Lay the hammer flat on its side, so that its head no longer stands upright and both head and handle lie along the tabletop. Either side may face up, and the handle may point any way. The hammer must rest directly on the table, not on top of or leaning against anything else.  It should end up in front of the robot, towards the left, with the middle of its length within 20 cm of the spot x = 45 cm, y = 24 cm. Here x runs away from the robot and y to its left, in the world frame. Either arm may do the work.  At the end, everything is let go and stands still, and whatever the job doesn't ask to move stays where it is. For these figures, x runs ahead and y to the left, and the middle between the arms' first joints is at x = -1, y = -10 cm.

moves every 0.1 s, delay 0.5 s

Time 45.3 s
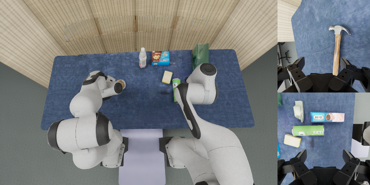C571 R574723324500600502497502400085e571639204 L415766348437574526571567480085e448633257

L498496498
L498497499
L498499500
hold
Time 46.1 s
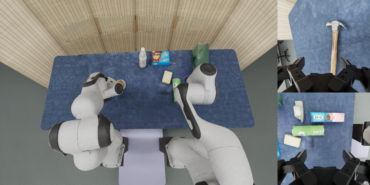C571 R574723324500600502497502400085e571639204 L416767345437574523571567479085e450633256

hold
hold
hold
hold
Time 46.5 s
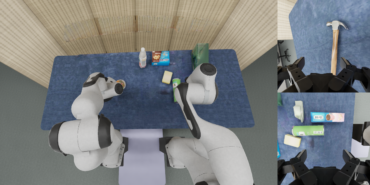C571 R574723324500600502497502400085e571639204 L415767345437574523571567479085e450633255

hold
hold
hold
hold
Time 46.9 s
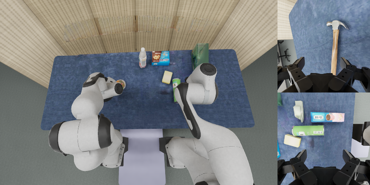C571 R574723324500600502497502400085e571639204 L415767345437574523571567479085e450633255

done
